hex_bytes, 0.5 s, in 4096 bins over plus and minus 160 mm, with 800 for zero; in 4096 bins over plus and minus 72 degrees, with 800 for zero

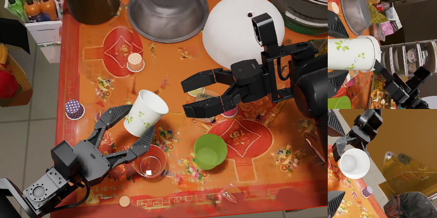R 32 600 290, -95 27 -17, 1 58 82, 98. L -51 642 263, 67 16 72, 71 11 -69, 62. Camera 782, 0 91 41, 100 0 0

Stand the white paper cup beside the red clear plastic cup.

7EF7FC8DC8088037FD1698098037FF80080080085D
